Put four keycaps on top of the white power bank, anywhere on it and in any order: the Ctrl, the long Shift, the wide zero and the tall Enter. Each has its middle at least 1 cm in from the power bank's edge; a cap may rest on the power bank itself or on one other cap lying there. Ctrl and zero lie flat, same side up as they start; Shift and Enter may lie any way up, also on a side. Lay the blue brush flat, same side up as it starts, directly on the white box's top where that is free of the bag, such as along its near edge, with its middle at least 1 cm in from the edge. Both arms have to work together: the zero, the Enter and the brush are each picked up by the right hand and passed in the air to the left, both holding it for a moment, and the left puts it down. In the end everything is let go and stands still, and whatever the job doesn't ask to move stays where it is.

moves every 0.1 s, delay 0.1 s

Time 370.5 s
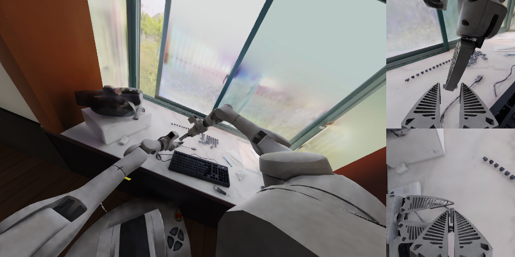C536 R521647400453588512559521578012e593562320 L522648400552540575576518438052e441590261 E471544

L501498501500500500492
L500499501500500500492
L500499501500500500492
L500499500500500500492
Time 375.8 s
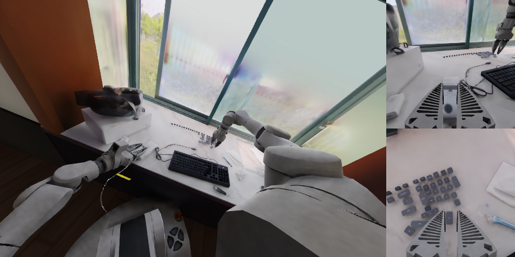C536 R597656415512598518584500445031e593558323 L465647365541535584590501456036e420599211 E471544

hold
R499501499
hold
hold
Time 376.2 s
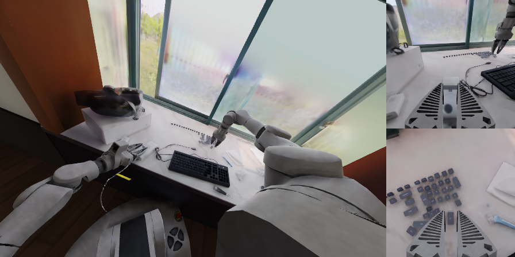C536 R597656416512598519583501445031e593558323 L465647365541535584590501456036e420599211 E471544

hold
hold
R499502500 L501503501
R499504500 L501506502
R499506500 L502509502
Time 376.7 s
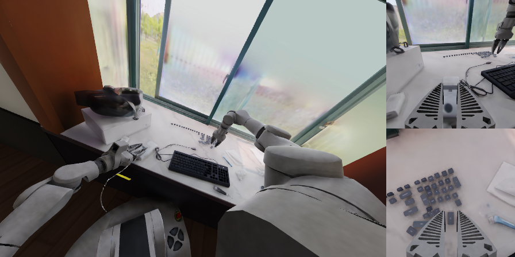C536 R596656416511598519583501444031e593558323 L465648365541535584590501456036e420599211 E471544

R501509500 L501510503
R502510499 L500509502
R502509499 L500507502
R503508499 L500504502
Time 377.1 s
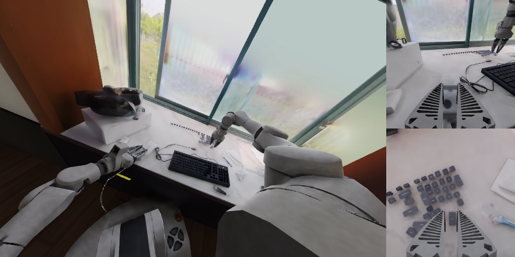C536 R595659416511598519583502444031e591559323 L466652365541535584590501456036e421599212 E471544

R503507499 L500502502
R503505499 L500501502501499500514
R503504498e500495502 L500500502501500500512
R502503498e501494502 L500499501500500501507
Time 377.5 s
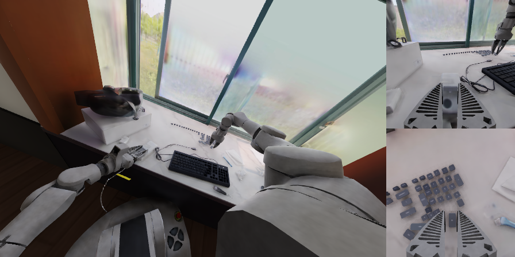C536 R596662416511598518583501444031e590559324 L466653366541534585590501456043e421599212 E471544

R500497504 L500497501
R499498503500500501495 L499493501
R500499500500500500495 L498492501
R499500499500499500492 L498491499
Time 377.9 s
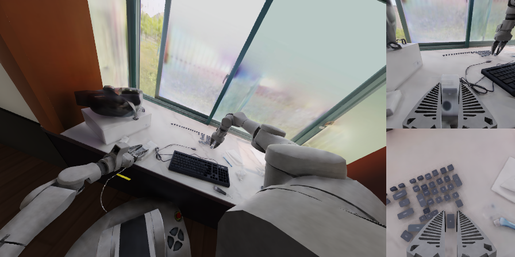C536 R597662416511598518583501444029e590558324 L466651366541534584590501456046e421599212 E471544

R501501499499500500492 L498491497
R501501499499500500492 L498492497
R498500500500499500492e503495500 L498494498
R500500500500499499493e504494499 L499496499
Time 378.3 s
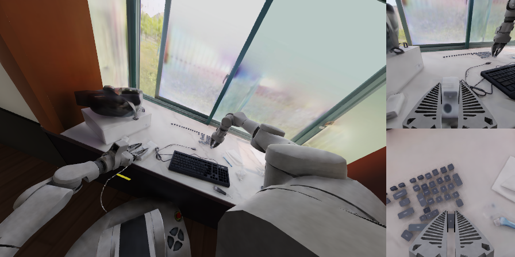C536 R596662416511598518583501444017e590558324 L466647365541534584590501456046e420599210 E471544

R500497502500500500495 L499497499
R500498502500501501495 L498496498
R499499501500501501506 L498495498
L499496498
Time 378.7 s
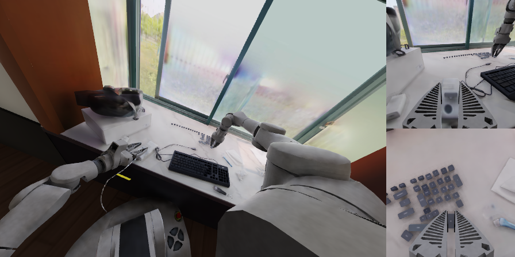C536 R597661416511598518583501444017e591557325 L465645364541534585590501456046e420599209 E471544

L499498499
hold
hold
hold
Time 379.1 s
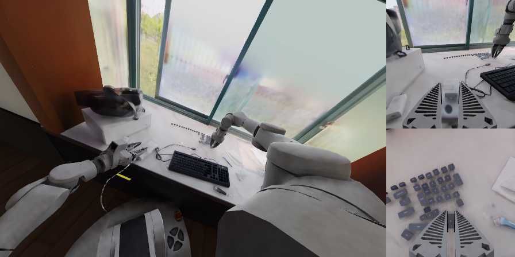C536 R596662416511598518583501444017e591557325 L465644364541534585590501456046e419598209 E471544

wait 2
R500499500 L502497501
R500498500 L504494502
R500495500 L509489506
R500493499 L512486509501499501500
R500488500 L517484512504498505495
